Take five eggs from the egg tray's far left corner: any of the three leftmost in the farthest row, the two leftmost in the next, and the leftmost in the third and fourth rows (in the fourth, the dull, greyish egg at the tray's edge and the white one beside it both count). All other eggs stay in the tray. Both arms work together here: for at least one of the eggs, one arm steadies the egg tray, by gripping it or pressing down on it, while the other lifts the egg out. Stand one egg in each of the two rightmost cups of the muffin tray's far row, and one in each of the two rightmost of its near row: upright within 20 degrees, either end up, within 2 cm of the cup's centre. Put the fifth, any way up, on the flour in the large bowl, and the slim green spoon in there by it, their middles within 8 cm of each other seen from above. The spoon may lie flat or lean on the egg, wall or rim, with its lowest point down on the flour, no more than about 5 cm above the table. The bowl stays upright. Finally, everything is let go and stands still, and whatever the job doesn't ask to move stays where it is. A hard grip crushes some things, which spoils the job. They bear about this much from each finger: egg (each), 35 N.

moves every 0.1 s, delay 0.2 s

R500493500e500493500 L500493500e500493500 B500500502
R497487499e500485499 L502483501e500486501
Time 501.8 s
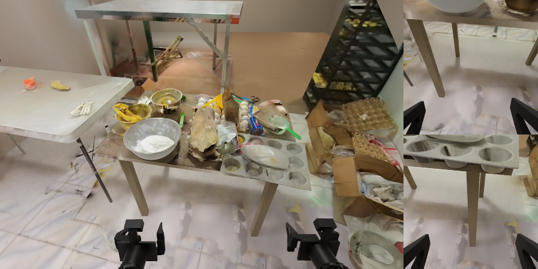C540 R579657325499536593600502500089e572647166 L457656325500535594600500500089e462646165 E500540

R497481499e500480499 L501477502e501481501
R498479499e500478500 L501475501e501478501
R498479499e500477500 L501475501e500478501
R498479499e500477500 L501475501e500478501
R498479499e500477500 L500475501e500478501
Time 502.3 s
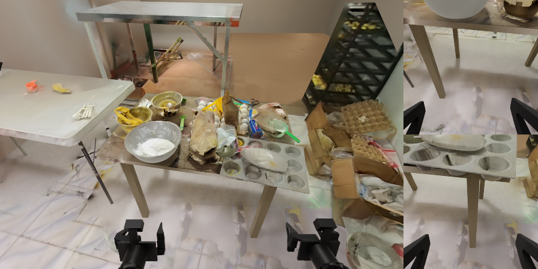C539 R578655328500536593600502499089e569646170 L457655330501535594600500499089e459646170 E500540

R499478499e500477500 L501476501e501478501
R500478500e500477500 L501476501e500478501
R500478500e500477500 L501475501e500478501
R499478500e500477500 L501475501e500478501
R499478500e500477500 L501475501e501478501
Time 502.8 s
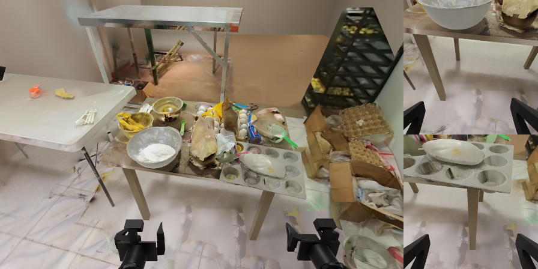C540 R578656326499536593600502500089e570646167 L456656326500535594600500500089e460646166 E500540

R500478500e500477500 L501475501e500478501
R500478499e500477499 L501475501e500478501
R500477500e500478500 L501475501e500478501
R499478500e500478500 L500475501e501478501
R499478500e500478500 L500475501e501478501
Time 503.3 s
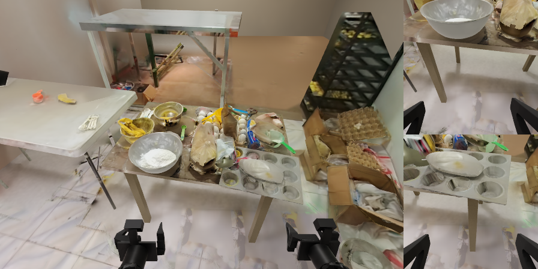C540 R580661327499536593600502500089e573652168 L458661327500535594600500500089e463651167 E500540

R500477500e500477500 L501476501e500478501
R500477500e500477500 L501476501e500478501
R499478500e500477500 L500476501e500478500
R499478500e500478500 L500476500e500478500
R500478499e500478500 L501476500e500478500
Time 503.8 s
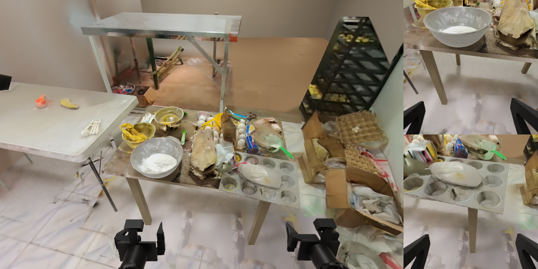C540 R576655326500536593600502499089e567645168 L454654327501535594600500499089e457645168 E500540

R500477500e500477500 L501476501e500478500
R500478500e500477500 L501476501e500478501
R500478500e500477500 L500476501e500478500
R499478500e500477500 L500476500e500478500
R499477500e500477500 L501476500e501478500
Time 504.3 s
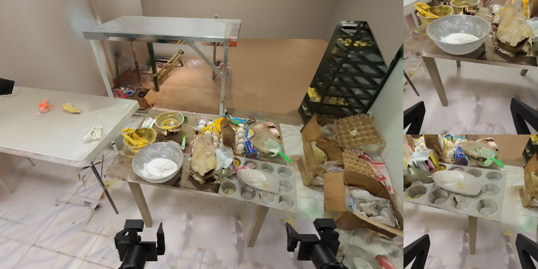C540 R578658324499536593600502500089e571648165 L457658324500535594600500500089e461648164 E500540

R500477500e500477500 L501476500e501478500
R500477500e500477500 L500476501e500478501
R500478500e500477500 L500476501e500478501
R500478500e500478500 L500476501e500478501
R500478500e500478500 L501476501e500478501
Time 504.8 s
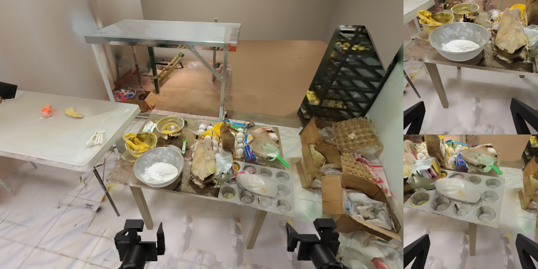C540 R578655325499536593600502500089e570646167 L457655326501535594600500499089e460645166 E500540

R499477499e500478500 L501476501e500478500
R499477500e500477500 L500476500e500478500
R500478500e500477500 L500476500e500478500
R500478500e500477500 L501476500e500478500
R500478499e500477500 L501476501e501478501
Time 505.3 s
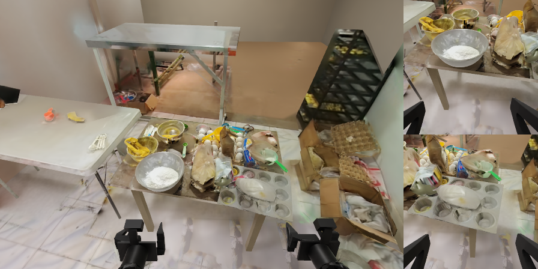C540 R579655323500536593600502500089e570646164 L457655324501535594600500499089e460646164 E500540

R500478500e500477500 L500476501e500478501
R500478500e500477500 L500476501e500478501
R500478500e500477500 L501476501e500478500
R500477500e500477500 L501476500e500478500
R500477499e500478500 L500476500e500478500
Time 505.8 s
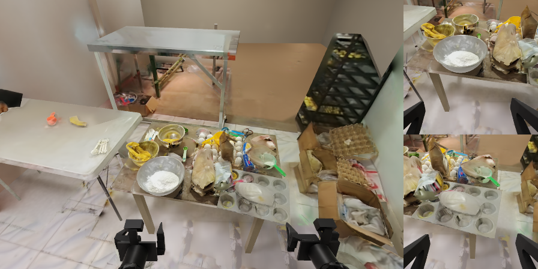C541 R578660324499536593600502500089e571650165 L457659324500535594600500500089e461650165 E500540

R500477500e500478500 L500476501e500478500
R500478500e500477500 L501476501e501478501
R500478500e500477500 L501476501e501478500
R499478500e500477500 L500476500e500478500
R500478500e500478500 L500476500e500478500
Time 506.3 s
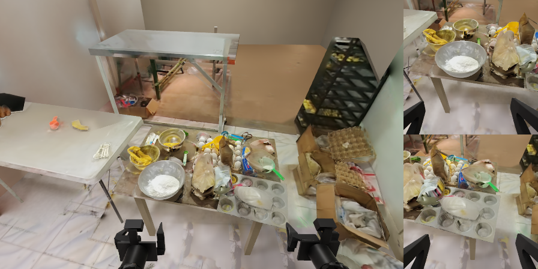C540 R578654325500536593600502499089e569645166 L456654326501535594600500499089e459644167 E500540

R500478500e500478500 L500477501e500479500
R500486500e500485500 L500484501e500486501
R500492500e500492500 L501490501e500492501
R500497499e500497500 L501495500e500497500
Re500498500 L501497501e500499500
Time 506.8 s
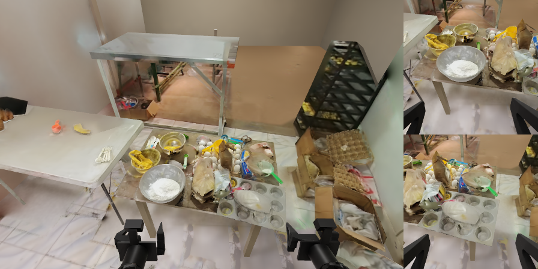C540 R577656326500536593600502500089e568647168 L455656328501535594600500499089e458647168 E500542

Re500499500 L500498501e500499500
L500497501
L500497500
L500498500
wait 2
E501621
E501621
E501576
E500517
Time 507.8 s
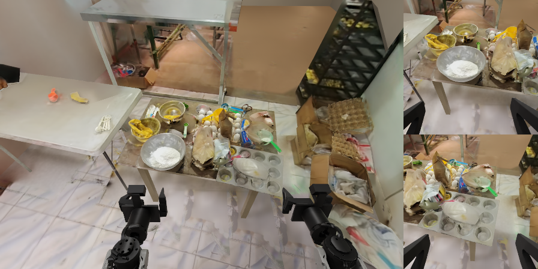C549 R577653325499536593600502500089e569644166 L456653325501535594600500499089e459643166 E500552

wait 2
B505501500
B510502500
B515503500
B518504499
B519504499
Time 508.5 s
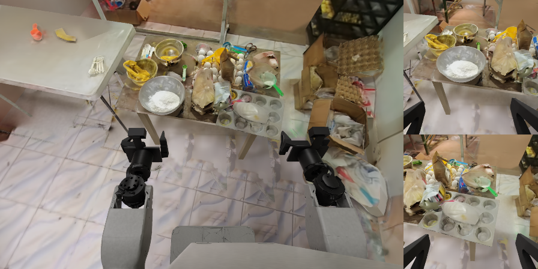C565 R578652319498536593600502501089e572643160 L456652318499535594600500501089e462642158 E500564

B519504499
B519504499
B519504499
B520505498
B520505498
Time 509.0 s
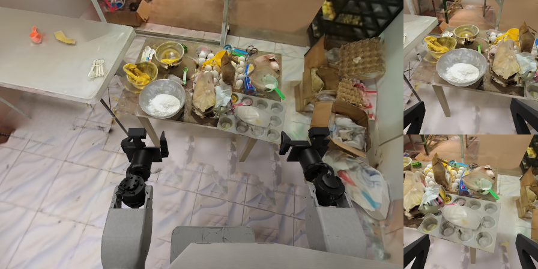C564 R577652326499536593600502501089e570642168 L456651326500535594600500500089e460642167 E500564

B520505498
B520505498
B519504499
B519504499
B519504498
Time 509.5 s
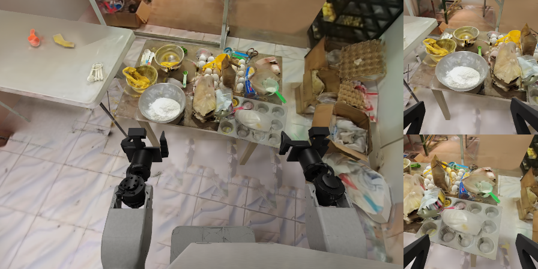C564 R578651325499536593600502500089e571641167 L456650326500535594600500500089e461641166 E500564

B519505498
B520505498
B520505498
B520505498
B520504499
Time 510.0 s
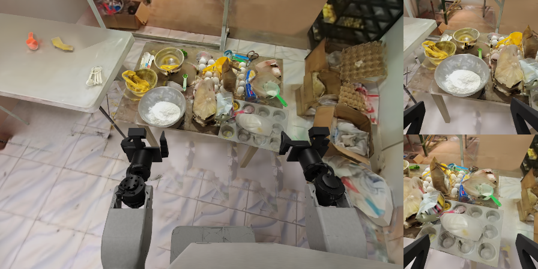C564 R577650325499536593600502500089e570640166 L456649325501535594600500499089e460640166 E500564

B519504499
B519504498
B519505498
B519505498
B520505498
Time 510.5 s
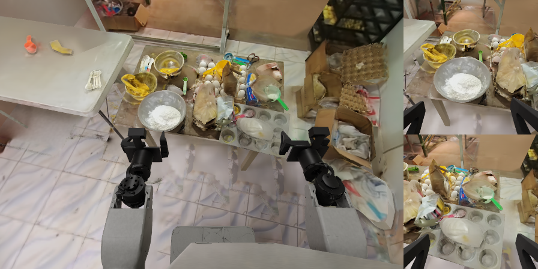C564 R577651324499536593600502500089e570641166 L456651325500535594600500500089e460641165 E500564

B520505498
B520504499
B520504498
B519504498
B519505498
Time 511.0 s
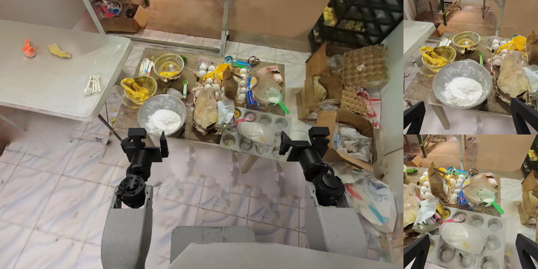C565 R576650322500536593600502500089e568641164 L455650324501535594600500499089e458640164 E500564

B519505498
B519505499
B520505499
B520505498
B520504498
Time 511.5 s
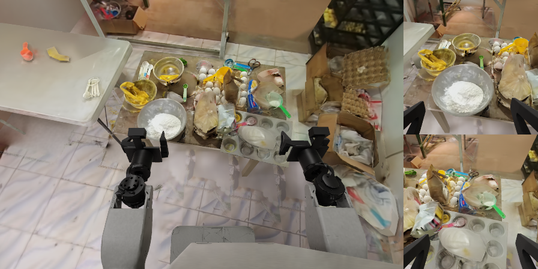C565 R581649322500536593600502500089e573639164 L459648324501535594600500499089e463639164 E500564

B520504498
B519504498
B519505499
B519505499
B519505498
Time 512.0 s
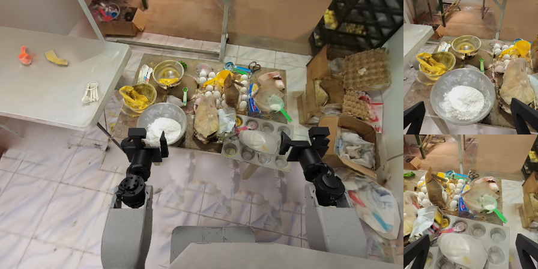C564 R579649325499536593600502500089e571639167 L457648326500535594600500500089e461639166 E500564

B520505498
B520504498
B520504498
B519504498
B519505499
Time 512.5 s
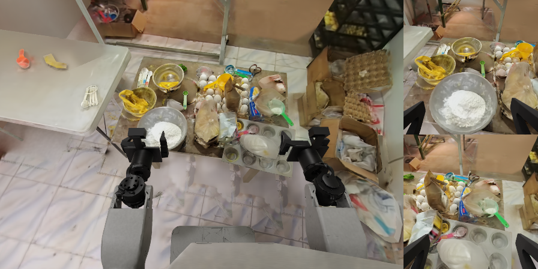C564 R582651324499536593600502500089e575642166 L460651325500535594600500500089e465641165 E500564

B519505499
B519505498
B520505498
B520505498
B520505498
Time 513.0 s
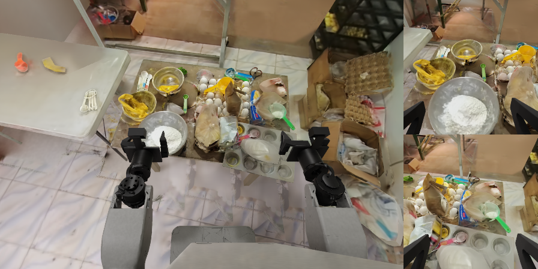C564 R580653323499536593600502500089e572643164 L458653323500535594600500500089e462643164 E500564

B520504498
B519504499
B519504499
B519505498
B519505498
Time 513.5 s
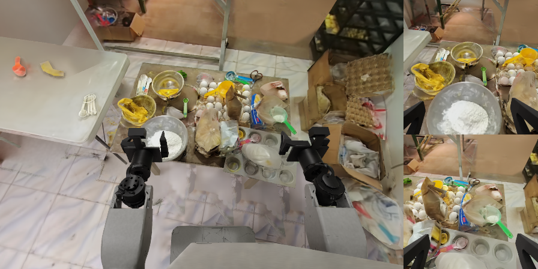C564 R580649325499536593600502501089e573639166 L458648325500535594600500500089e463639165 E500564

B519505498
B520505498
B520504498
B520504498
B520504499
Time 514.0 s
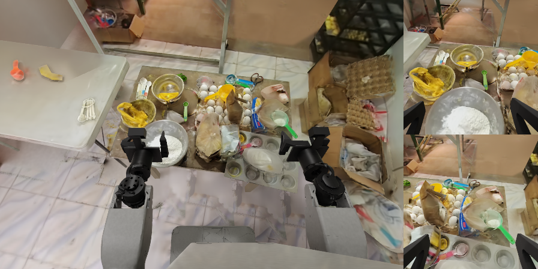C564 R574647324499536593600502500089e567638166 L453647325500535594600500500089e457638165 E500564

B519505499
B519505498
B519505498
B519505498
B519504498
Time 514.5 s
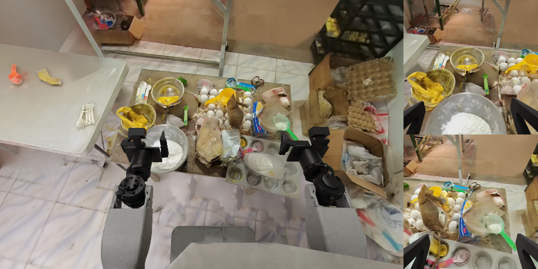C564 R579650326500536593600502500089e571641167 L457650327501535594600500499089e461640167 E500564

B520504499
B520504499
B520505498
B520505498
B519505498
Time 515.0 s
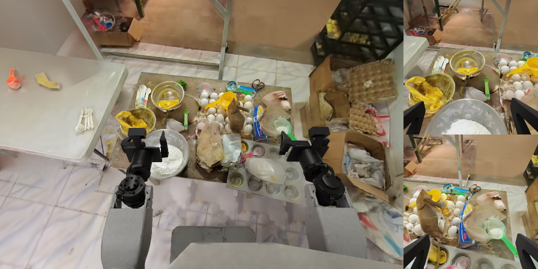C564 R581650324500536593600502500089e572640165 L459649325501535594600500499089e462640165 E500564

B519505498
B519505498
B519505498
B519504499
B520504499
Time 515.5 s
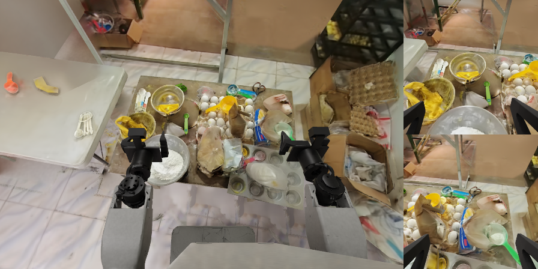C565 R578651324498536593600502501089e572641166 L457650324499535594600500501089e462641164 E500564

B520504498
B520505498
B520505498
B519505498
B519505498
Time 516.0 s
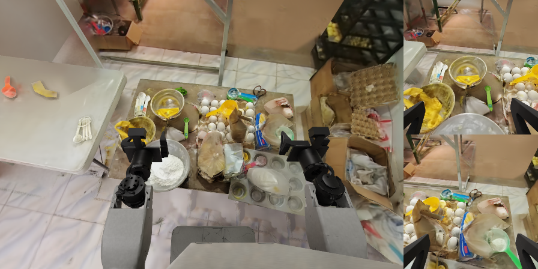C564 R579651325498536593600502501089e573641166 L457650324499535594600500501089e463641164 E500564

B519505498
B519505499
B519504499
B520504498
B520504498
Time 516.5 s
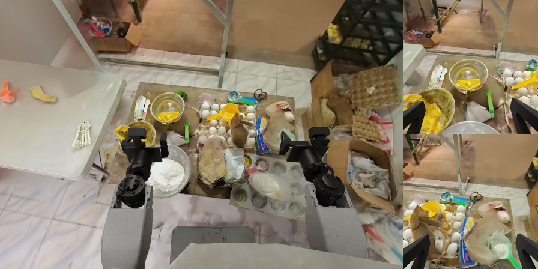C564 R576650327500536593600502499089e567640168 L454649328501535594600500499089e457640169 E500564

B520505498
B519505498
B519505498
B519505499
B519505499
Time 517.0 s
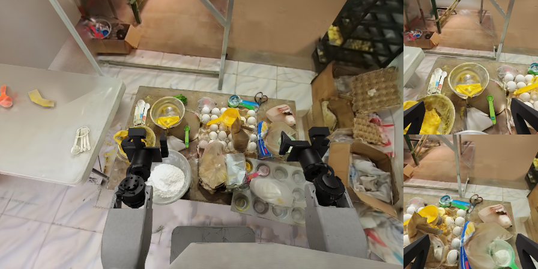C564 R577652326499536593600502500089e570643168 L456652327501535594600500499089e460643167 E500564

B520504498
B520504498
B520504498
B519505498
B519505499
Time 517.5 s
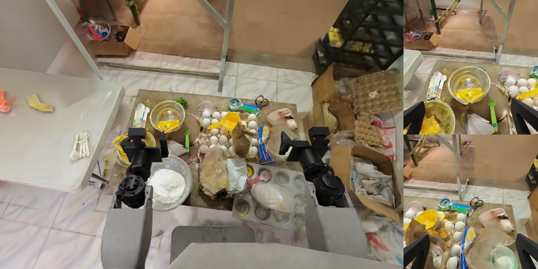C565 R578650321502536593600502497089e565641163 L456650325503535594600500497089e455640165 E500564

B519505499
B519505498
B520505498
B520505498
B520504498
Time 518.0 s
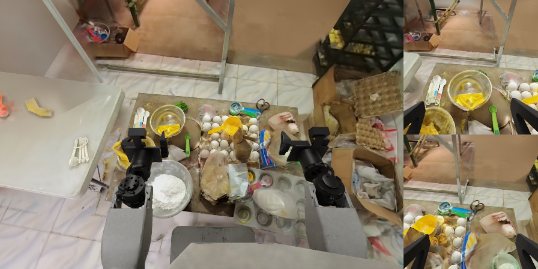C564 R578650325499536593600502500089e571640166 L457649325500535594600500500089e461640166 E500564

B520504498
B519504498
B519505498
B519505499
B519505499
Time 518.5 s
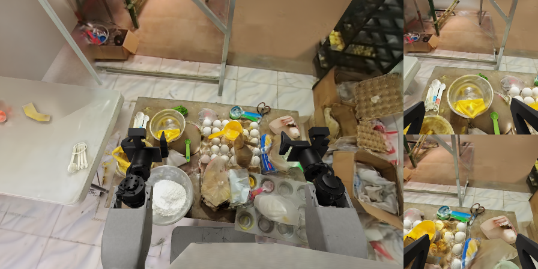C565 R576650325499536593600502500089e568641166 L454650325500535594600500500089e458640166 E500564

B520505499
B520505498
B520504498
B519504498
B519504498
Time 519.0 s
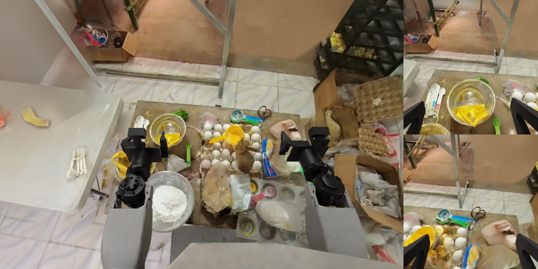C563 R577650328499536593600502500089e569640169 L455649329501535594600500499089e459640169 E500564

B519505498
B519505499
B519505499
B520505498
B520505498
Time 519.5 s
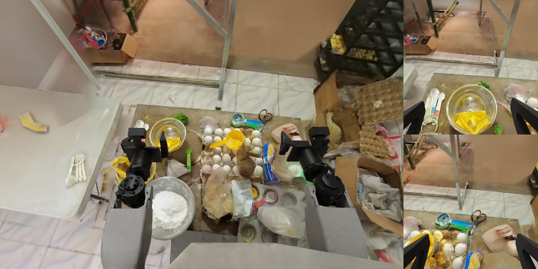C563 R577650329498536593600502501089e572640171 L456649328499535594600500501089e462640169 E500564

B520505498
B520505498
B514503499
B509502499
B505502500
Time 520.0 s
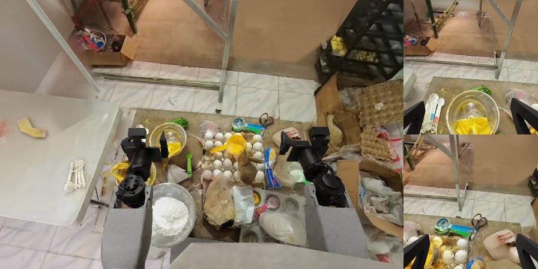C564 R580651321499536593600502500089e573641162 L458650322500535594600500500089e463641162 E500564

hold
hold
hold
hold
R493503504499495497465
R487507507497491494465
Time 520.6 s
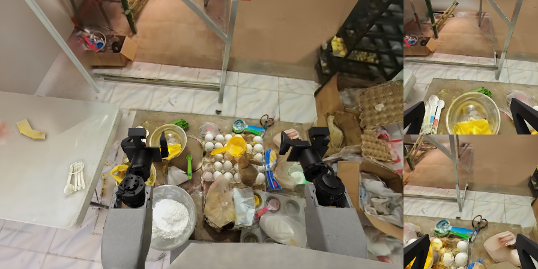C564 R579652324499536593600502501089e574643166 L457652324500535594600500500089e462642164 E500564

R480512512496485489479
R486507510497488491500
R485509512497486490500
R489507509498490492500
R483510512497486489500
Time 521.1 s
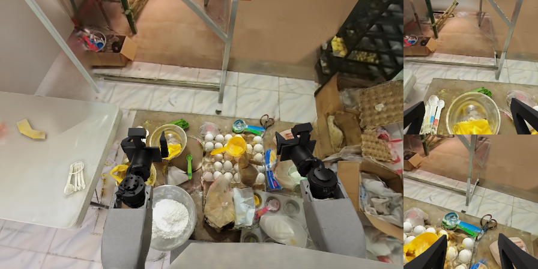C564 R570656328486541590598491519053e584644171 L457652324500535594600500500089e462642164 E500564

R487507509497490492500
R481510513496485489500
R475515517495480485500
R469520521494474482500
R473517525495474481500e550492568
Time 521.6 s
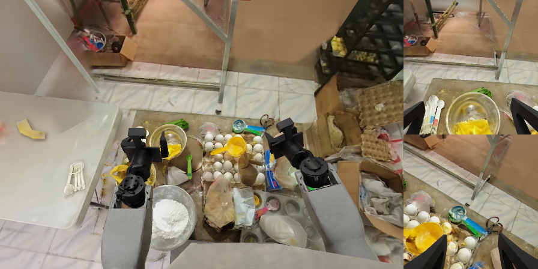C564 R561663331473550582588478542053e598644182 L457652324500535594600500500089e462642164 E500564

R473517526495474480500e543490573
R470519527494473479500e536487580
R466521527493471477500e529485588
R462524529493468476500e522482596
R460526532492465473500e514478605
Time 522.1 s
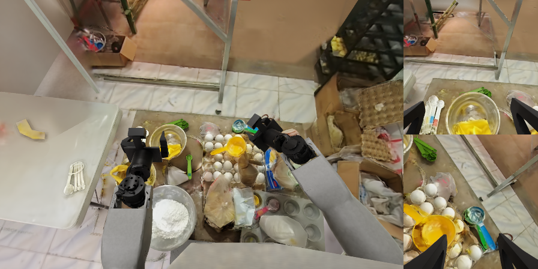C564 R544673339459567562556465575053e616642209 L457652324500535594600500500089e462642164 E500564

R458529535491461471500e504475614
R455532537490458468500e493471622
R455533538490457467500e484470622
R462529536491461469500e481470611
R462529537491460468500e472468611
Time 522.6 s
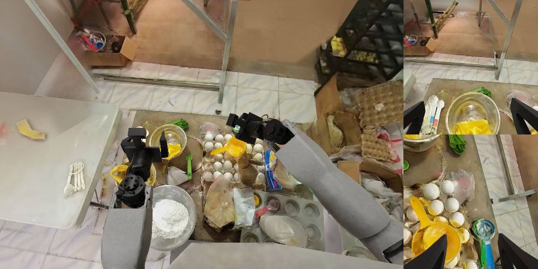C564 R531680344457578544526464589053e617638231 L457652324500535594600500500089e462642164 E500564

R467524535493464471500e471470599
R465528535492461469500e461468600
R464532535492459467500e449466601
R471526531493465472500e453469585
R471531528493463470500e444469581
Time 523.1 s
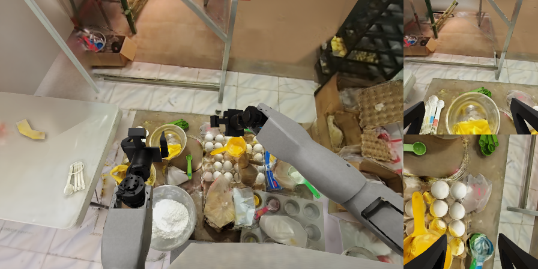C564 R522689348462588527494468595053e612634251 L457652324500535594600500500089e462642164 E500564

R472537525492460469500e434470576
R474541521492460469500e427472567
R476543517492461471500e422475557
R480539513494471479500e431482539
R485536510497481486500e443489522
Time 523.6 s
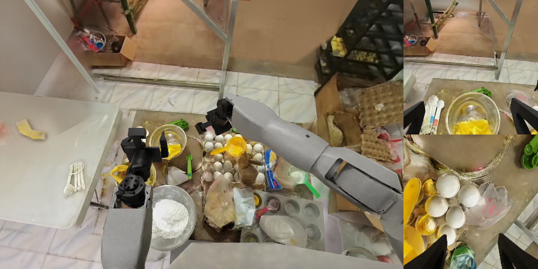C564 R511706353488599504443489582053e593627273 L457652324500535594600500500089e462642164 E500564

R491528507499491493500e461495509
R495520503
R502510500
R504505500
hold
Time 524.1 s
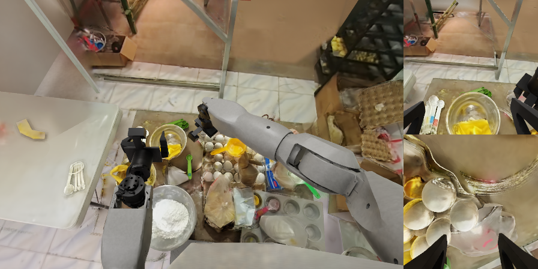C564 R507719355500600501429499571053e576625280 L457652324500535594600500500089e462642164 E500564

hold
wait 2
R501504496
R501509493
R501514493
R501516495
